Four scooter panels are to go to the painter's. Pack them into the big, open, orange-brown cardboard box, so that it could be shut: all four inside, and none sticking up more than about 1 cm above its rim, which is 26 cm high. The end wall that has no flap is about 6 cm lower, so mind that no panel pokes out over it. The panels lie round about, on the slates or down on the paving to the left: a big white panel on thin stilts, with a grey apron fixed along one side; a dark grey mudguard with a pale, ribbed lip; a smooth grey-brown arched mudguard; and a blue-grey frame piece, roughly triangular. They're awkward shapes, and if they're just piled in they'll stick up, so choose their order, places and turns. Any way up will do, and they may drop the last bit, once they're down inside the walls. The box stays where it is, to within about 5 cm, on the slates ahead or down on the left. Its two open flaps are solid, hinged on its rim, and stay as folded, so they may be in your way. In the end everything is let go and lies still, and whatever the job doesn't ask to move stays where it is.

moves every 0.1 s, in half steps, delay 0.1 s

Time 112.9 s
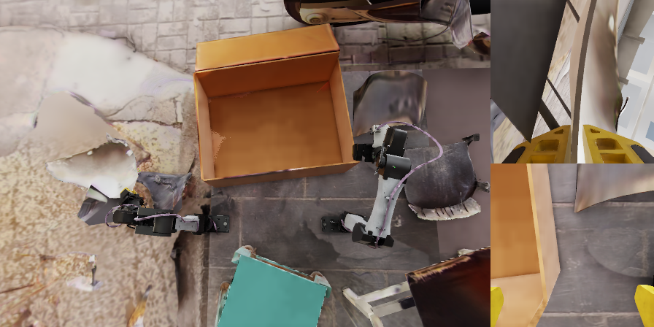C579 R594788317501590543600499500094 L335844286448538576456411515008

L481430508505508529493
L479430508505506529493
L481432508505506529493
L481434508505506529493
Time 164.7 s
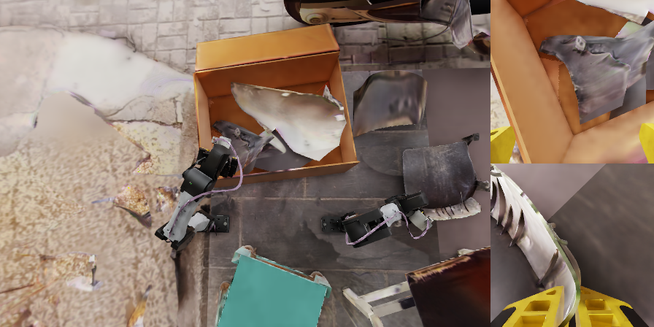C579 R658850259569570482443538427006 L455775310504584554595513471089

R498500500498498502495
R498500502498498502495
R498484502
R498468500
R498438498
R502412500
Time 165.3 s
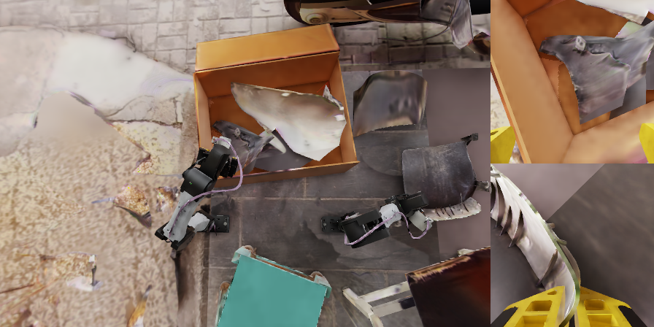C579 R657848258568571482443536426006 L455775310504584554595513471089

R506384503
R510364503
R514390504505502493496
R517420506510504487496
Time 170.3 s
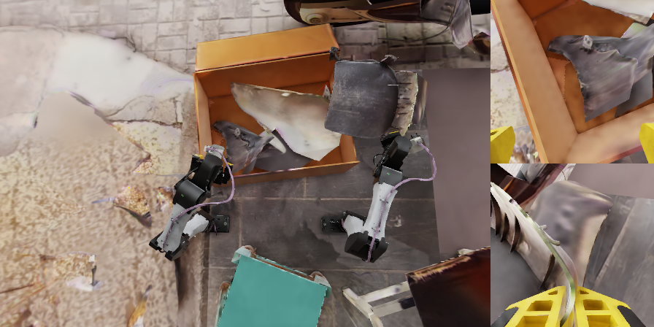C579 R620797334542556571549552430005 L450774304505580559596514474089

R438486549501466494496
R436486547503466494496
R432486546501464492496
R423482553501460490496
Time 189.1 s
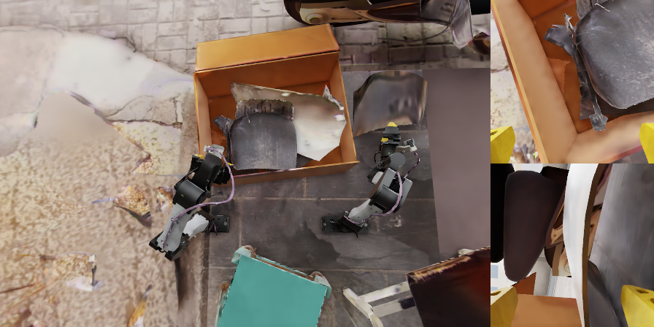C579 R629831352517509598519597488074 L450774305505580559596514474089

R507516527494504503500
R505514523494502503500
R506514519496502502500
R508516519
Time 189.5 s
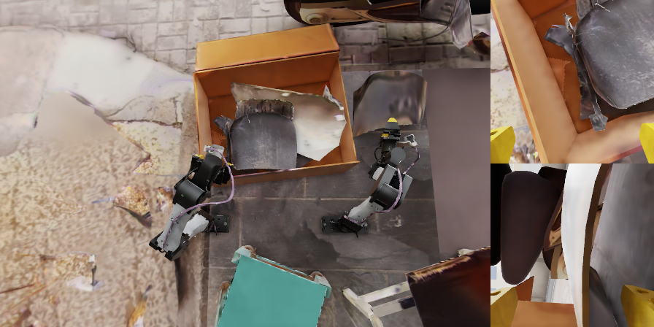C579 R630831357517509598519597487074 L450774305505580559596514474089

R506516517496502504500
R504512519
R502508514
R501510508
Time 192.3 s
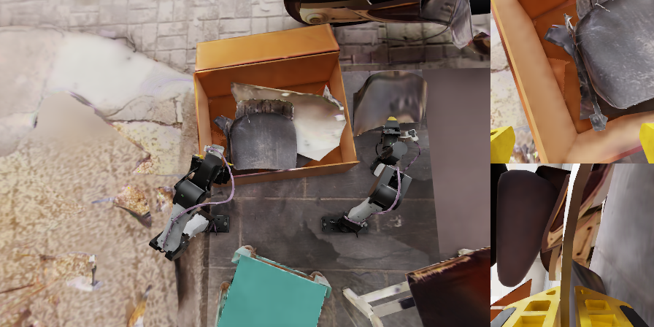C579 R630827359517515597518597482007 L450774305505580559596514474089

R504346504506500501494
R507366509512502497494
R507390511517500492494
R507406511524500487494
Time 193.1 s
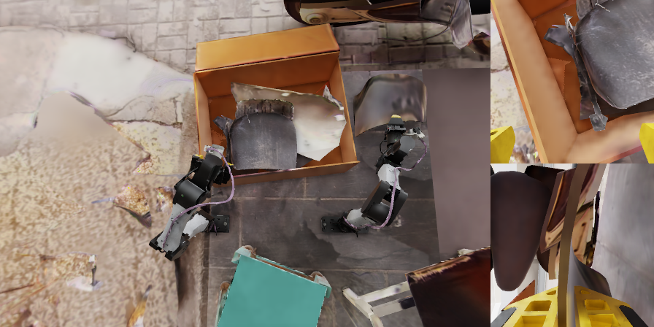C579 R629819359516524596511596474007 L450774305505580559596514474089

R505416511526500485494
R503418508526498485494
R503426508524498485494
R501440508520498486494
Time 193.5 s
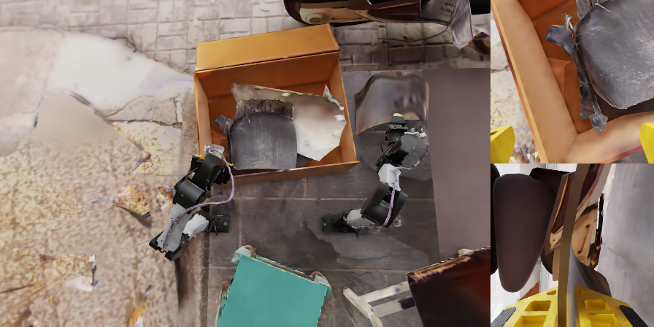C579 R630814359517521596513597477007 L450774305505580559596514474089

R501456506517498490494
R502472504513498491494
R500482502509498495494
R500490502504498496494
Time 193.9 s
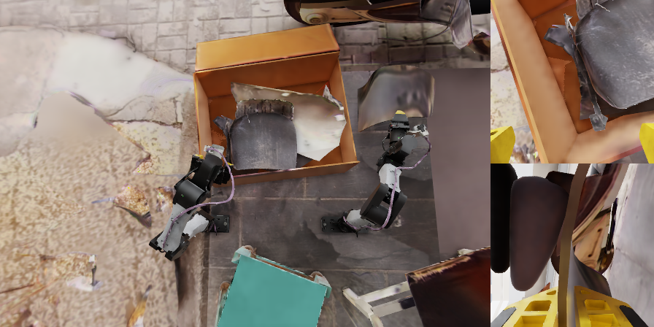C579 R630809360518514597516597483007 L450774305505580559596514474089

hold
hold
R500504500
R500506500
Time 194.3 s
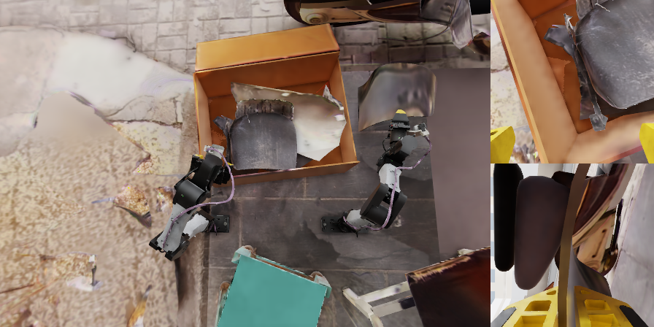C579 R630808360517512598517597485007 L450774305505580559596514474089

R502506500
R502504500
R502504500
R500504500
R500504500
R500504500
R500476498502498502494
R498448496503494506494
R493406487509486513494
R483372476514478518494
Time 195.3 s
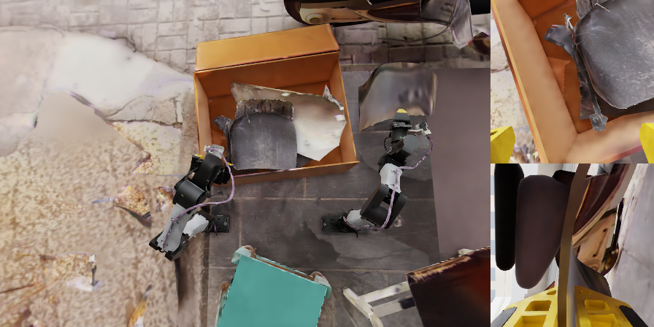C579 R631803360515512598516598486006 L450774305505580559596514474089

R466356466516466522495
R448360460513458528495
R426384457505450529495
R412408457494444532495
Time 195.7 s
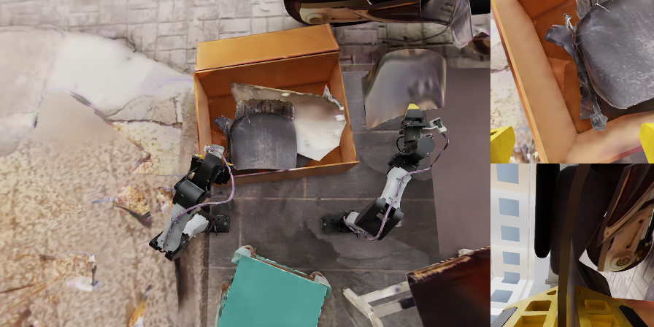C579 R628776355500498600513599502006 L450774305505580559596514474089

R398436462487440529495
R391452465481440526495
R390474473477444522494
R393490481476448517495
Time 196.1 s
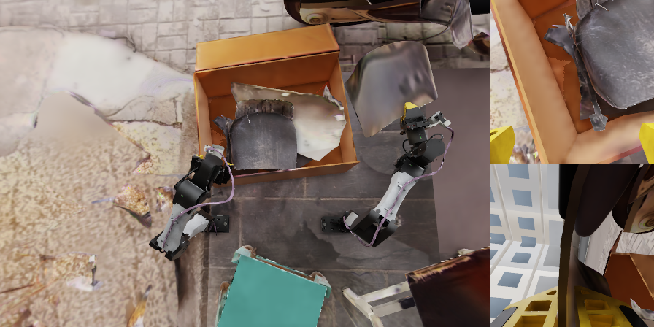C579 R615760349472496596508599506006 L450774305505580559596514474089

R411504488476458515494
R410514493475462511495
R408518493475462507495
R414518496477466505495
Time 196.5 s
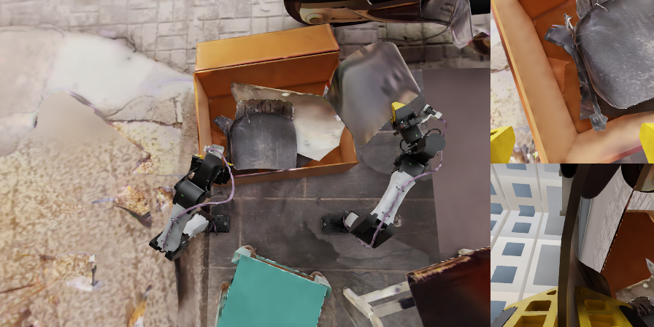C579 R601756349453500588506600503006 L450774305505580559596514474089

R410522495479464504495
R410530497480464502495
R416536498478468501495
R414540498478466499495
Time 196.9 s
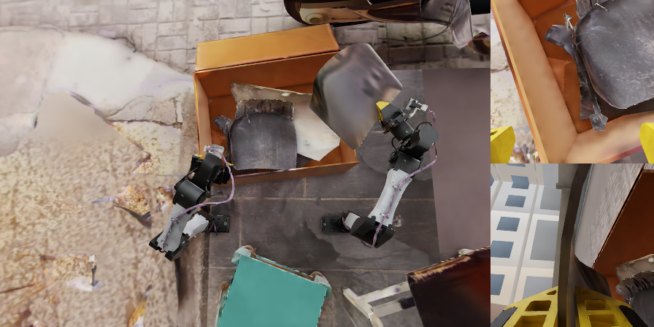C579 R587753347438503578510599504006 L450774305505580559596514474089

R412544496478466499495
R414548498478466499495
R412544492476466501495
R411538488475466503495
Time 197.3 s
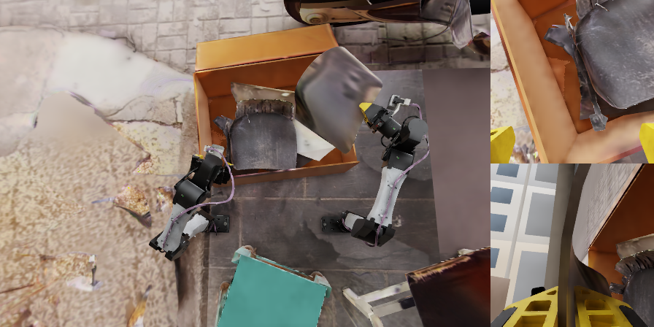C579 R573753346426506567515599507006 L450774305505580559596514474089

R410530481475466503495
R437532487477474505495
R441536509471474509495
R438542533464472512495
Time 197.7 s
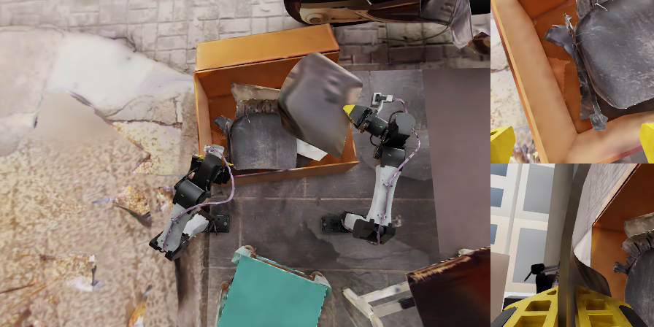C579 R561751343417507556515598509006 L450774305505580559596514474089

R432544548460472511495
R422556549456470513495
R422562545454470513495
R424564545454470511495
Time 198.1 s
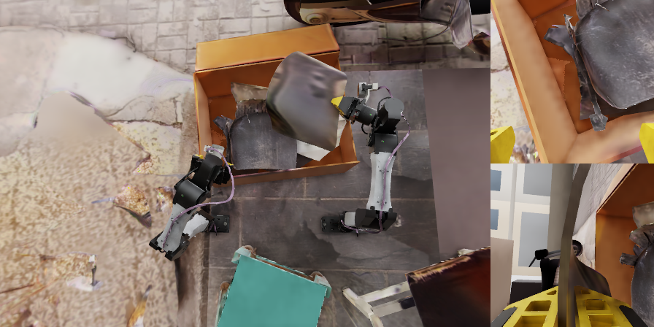C579 R550753352410508544511599504006 L450774305505580559596514474089

R444554532461478509495
R444560528461480507495
R443564524461480506495
R436564529465478506495
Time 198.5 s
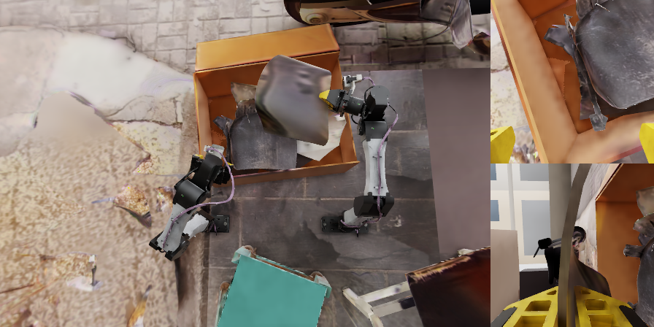C579 R542757358407509535509600498006 L450774305505580559596514474089

R439568525465478506495
R449578522463482504494
R455584523464486502494
R463582522464490502494
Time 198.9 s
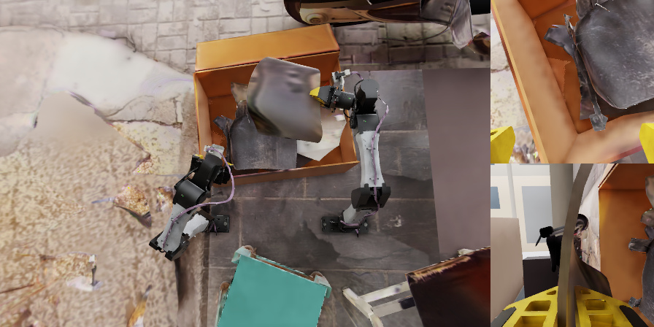C579 R535760360404508526507600497007 L450774305504580559596514474089

R471578523466494500494
R473574521466496500494
R473576521466496498494
R471580523466496498494
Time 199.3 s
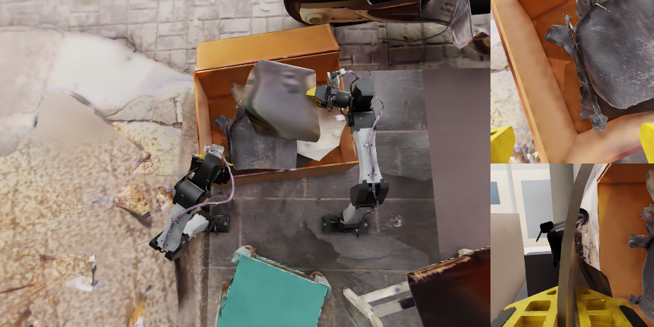C579 R533761361403508523507600495007 L450774305504580559596514474089

R469582525466496498494
R469584525466498498494
R475576521468500498494
R486566518470502498494
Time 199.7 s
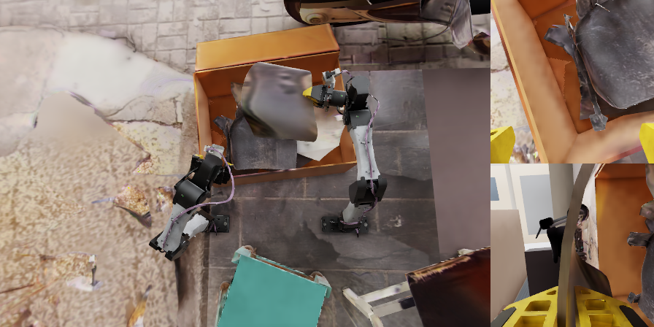C579 R530764362402508520507600494007 L450774305504580559596514474089

R490562517470502497494
R490564515472502497494
R490564515472502497494
R490564515472502497494
R490562515472502497494
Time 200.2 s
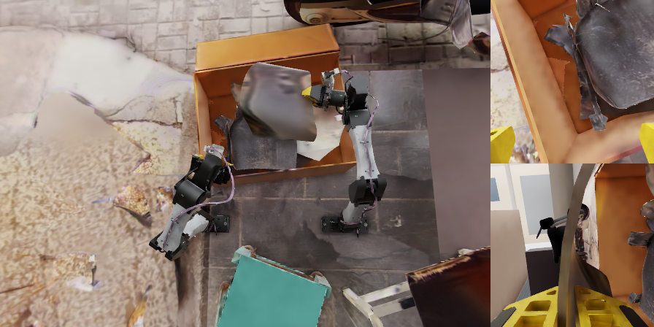C579 R530765362402508520506600493007 L450774305504580559596514474089

R492558513474502497494
R497544508478504497494
R504518500486502498494
R505492493
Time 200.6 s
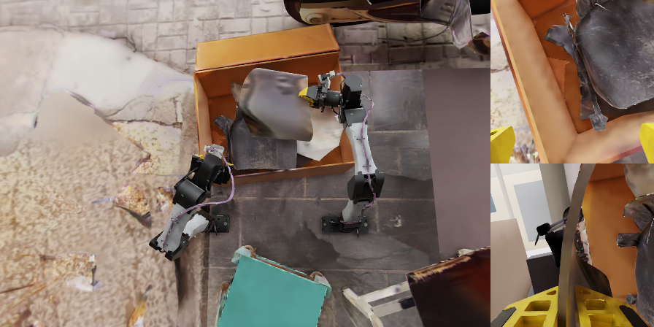C579 R528775365403513521509597479007 L450774305504580559596514474089

R503476488504496502494
R501472488508494503494
R499472488508494503494
R499472488508494503494
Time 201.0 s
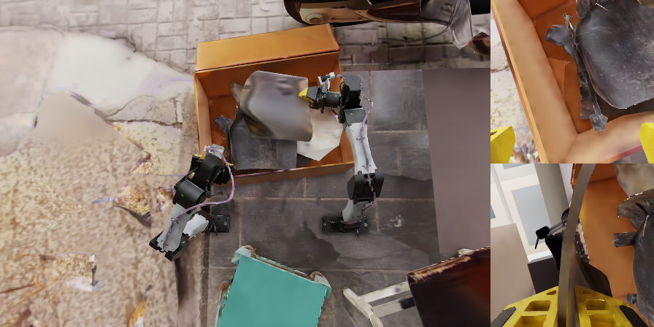C579 R528776365403514522509597477007 L450774305504580559596514474089

R499474488508494503494
R499478488506496503494
R499484490506496503494
R499488494
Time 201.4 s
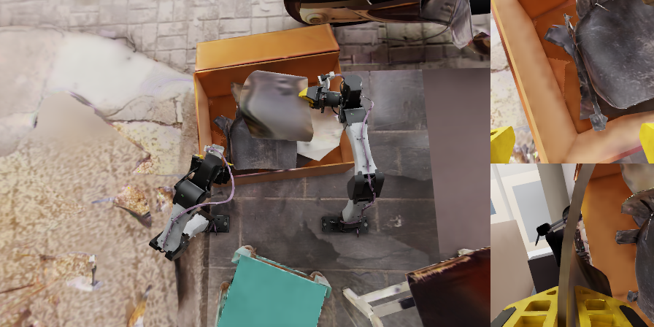C579 R528774364403513519508597478007 L450774305504580559596514474089

R500488496
R500490496
R500492496
R500494496
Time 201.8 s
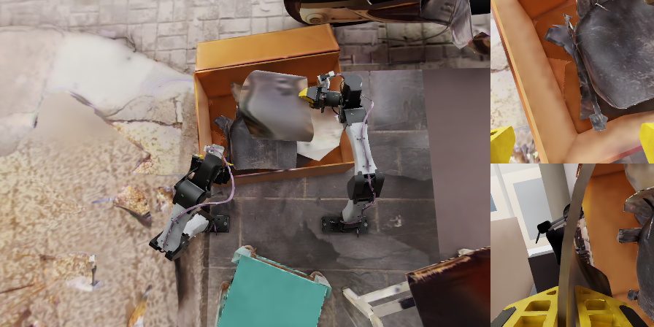C579 R528773364402512519508598480007 L450774305504580559596514474089

R500496498
hold
hold
R500506500
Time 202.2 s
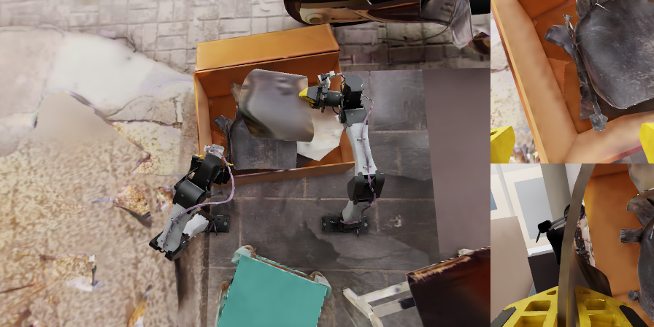C579 R528772364402511519508598482007 L450774305504580559596514474089

R502508502
R502508502
R504532504498498500494
R507558507498494502494
R509584509498492504494
R509594511500492504494
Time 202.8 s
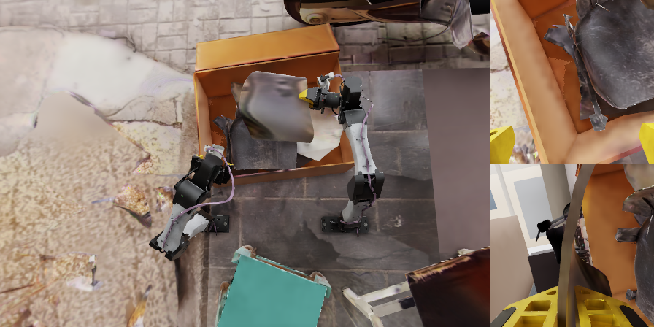C579 R528777363402511517507598480007 L450774305504580559596514474089

R509576513502494504494
R505572513
R502576514
R502584516
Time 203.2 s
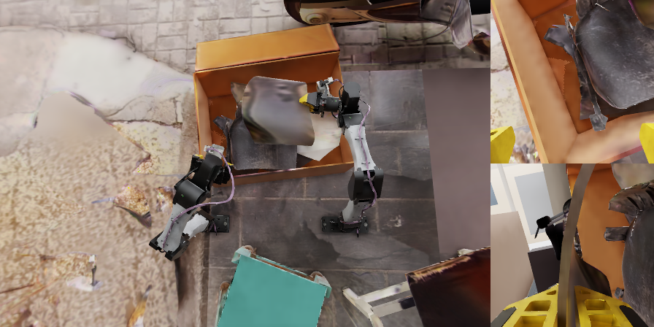C579 R529785363402509516506598483007 L450774305504580559596514474089

R502586518
R502570518
R502554518
R502542516494500499494
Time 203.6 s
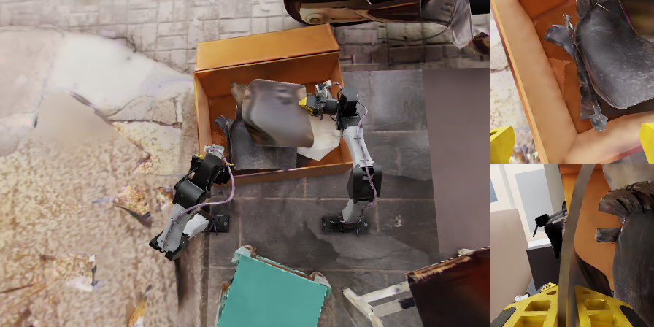C579 R529791363401508515506599484007 L450774305504580559596514474089

R502540516494500499494
R502540514492500499540
R502542514492500499540
R502542514490502499540
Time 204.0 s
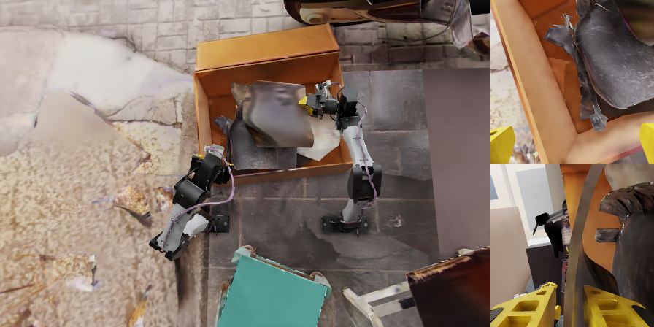C579 R529791363401507514505599487045 L450774305504580559596514474089

R501538512488502499540
R501530510488502499538
R501522506490504497519
R502516504492504497500
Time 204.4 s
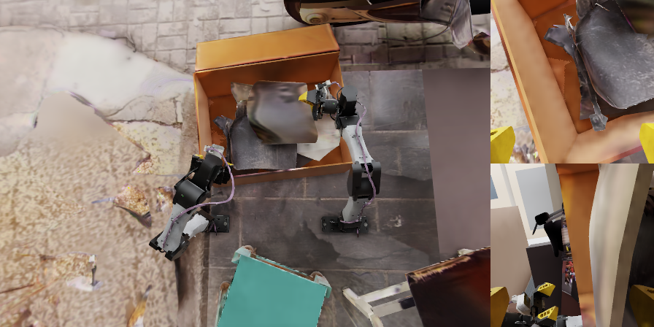C579 R529795364401508514505599484089 L450774305504580559596514474089

R502510504494504497500
R502506504
R500504504
R512508497
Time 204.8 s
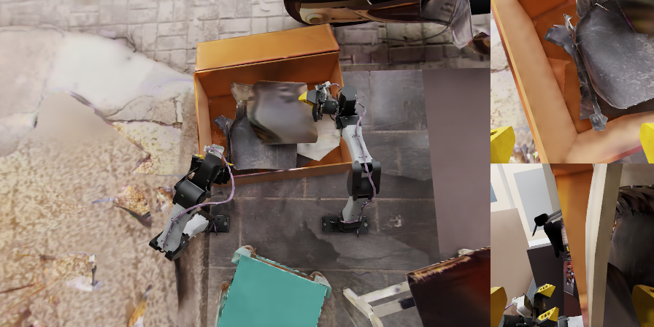C579 R529796364401509514506598481090 L450774305504580559596514474089

R525512491
R549510480
R564500467
R567484458
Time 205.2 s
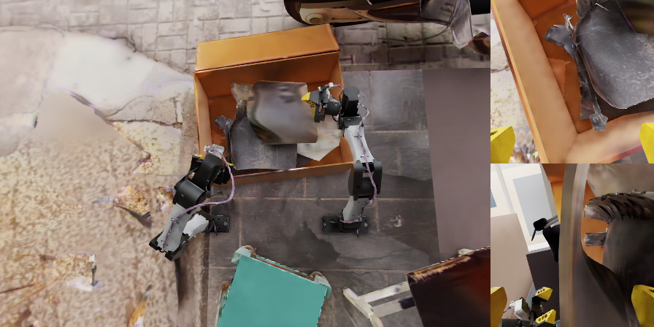C579 R536801365402511518507597479090 L450774305504580559596514474089

R562468449506492503500
R549462445508490503500
R538462448508490503500
R531462455507490505500
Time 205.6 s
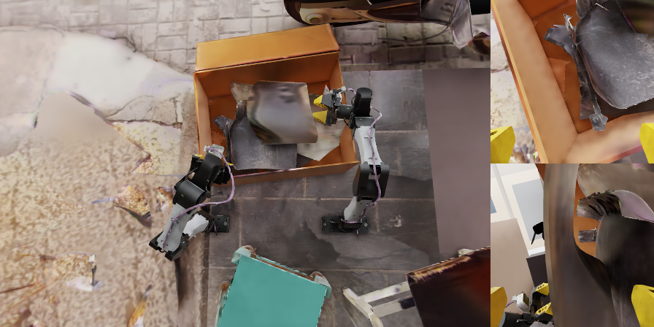C579 R546801361402512518508597478090 L450774305504580559596514474089

R525460457507490505500
R521458460505492507500
R518464464503492506500
R516456468497492508500
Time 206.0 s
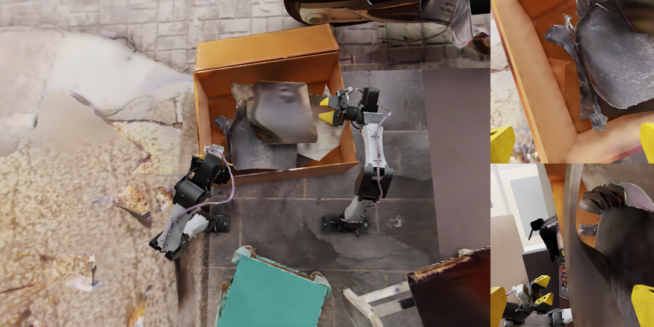C579 R551796358402512518509598483090 L450774305504580559596514474089

R513438473497494508500
R519412472497498506500
R528394467498504502500
R551418464501514492500
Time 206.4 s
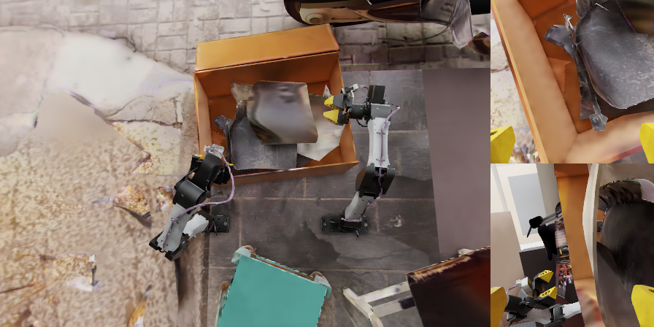C579 R554784357403514518511599488090 L450774305504580559596514474089

R569458460502522484500
R555492462496518483500
R551494460502518480500
R543492457507516477500
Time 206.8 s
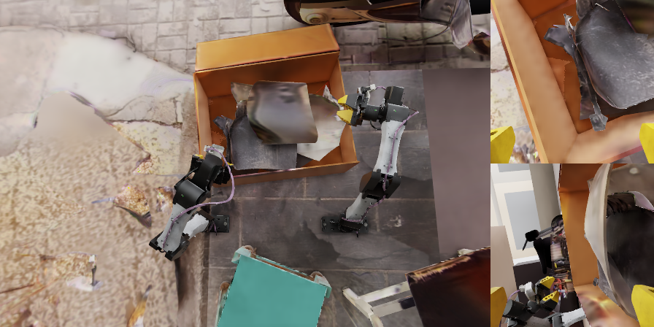C579 R566781354407521529518597487090 L450774305504580559596514474089

R543490457509516477500
R530486465508512483500
R526488469508510485500
R520494470503508488500
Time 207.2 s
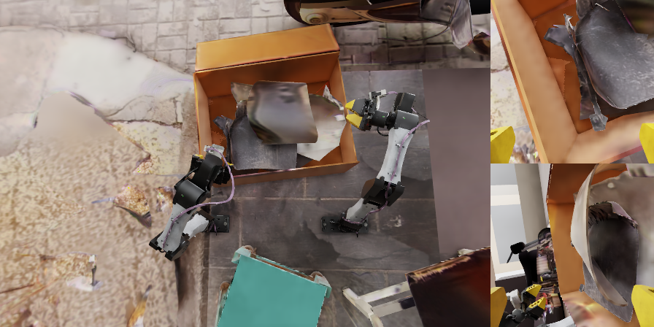C579 R573781350412530537528595488090 L450774305504580559596514474089

R519494472503508488500
R517490472505508491500
R513488473505506491500
R509486475505506493500
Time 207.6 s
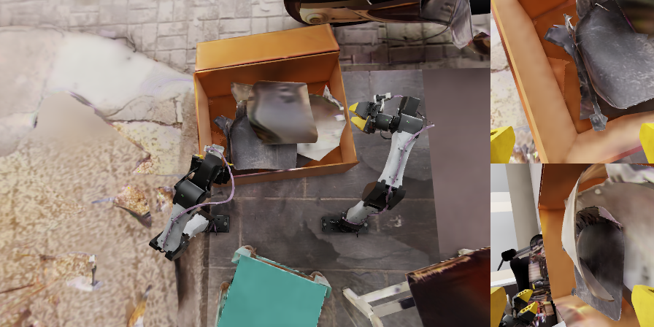C579 R576783348415534541532594487090 L450774305504580559596514474089

R511486477507504493500
R511486475505506493500
R509486479505504493500
R500486480504502496500
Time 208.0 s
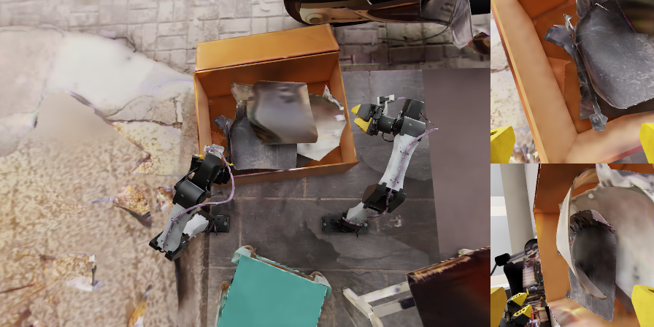C579 R579783347418537544535593487090 L450774305504580559596514474089

R494484481
R492484483
R494482483
R494482483
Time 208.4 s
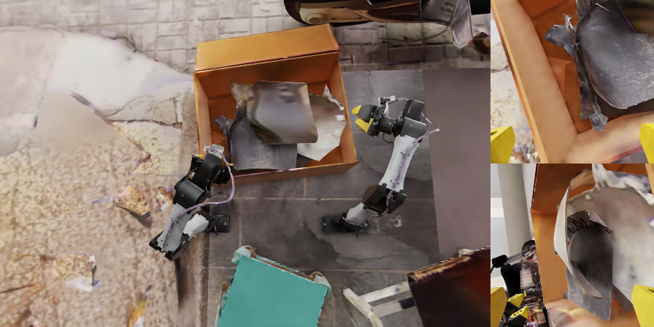C579 R579783347418538544536592487090 L450774305504580559596514474089

R494482485
R495490489
R498496496
hold
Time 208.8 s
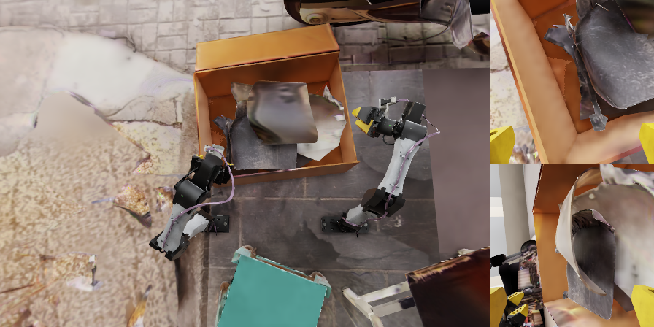C579 R579781345419537545537592490090 L450774305504580559596514474089

hold
hold
hold
hold
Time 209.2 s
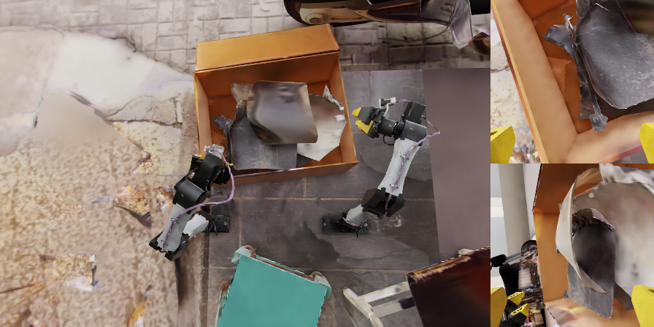C579 R579781345419537545537592489090 L450774305504580559596514474089

hold
hold
hold
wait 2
R500502504
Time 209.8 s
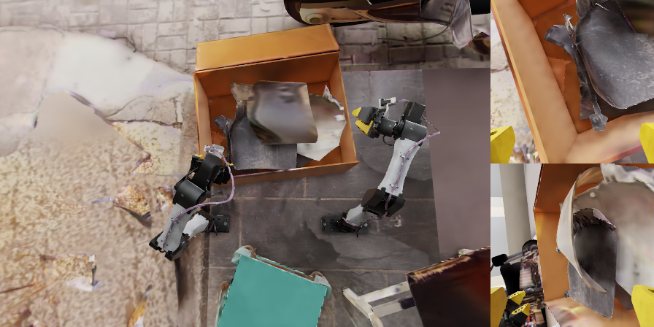C579 R579780344418537544536593489090 L450774305504580559596514474089

R500502502
hold
hold
hold
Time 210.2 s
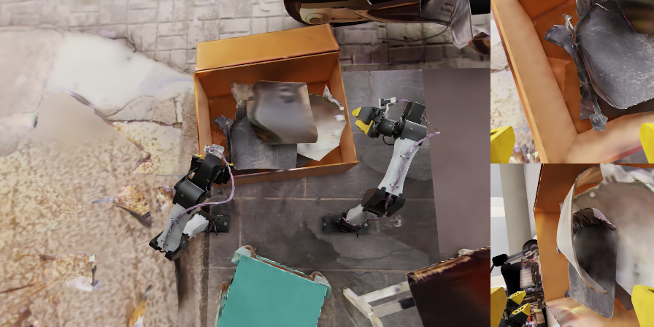C579 R579781345418537544536593489090 L450774305504580559596514474089

hold
hold
hold
hold
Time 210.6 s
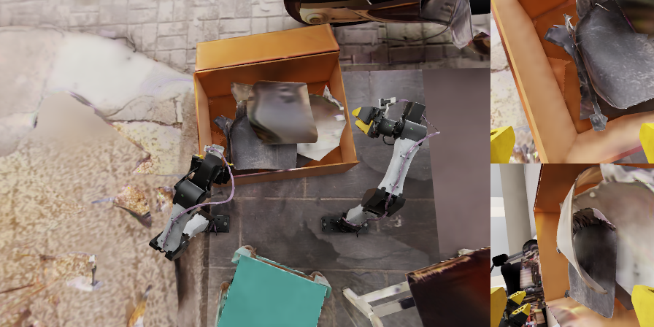C579 R579781345418537544536593489090 L450774305504580559596514474089

hold
hold
hold
hold
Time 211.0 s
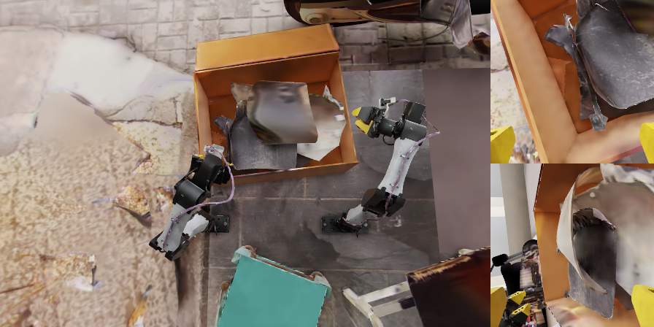C579 R579781345418537544536593489090 L450774305504580559596514474089

hold
hold
hold
hold
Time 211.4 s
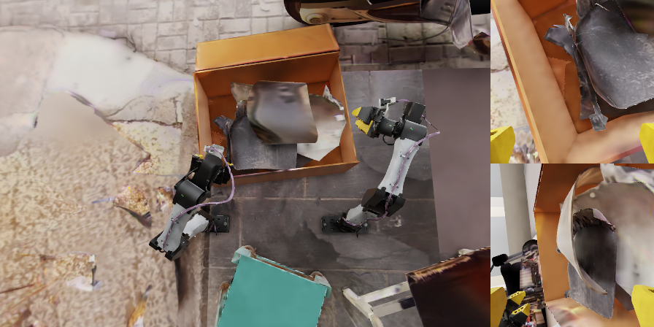C579 R579781345418537544536593489090 L450774305504580559596514474089

done
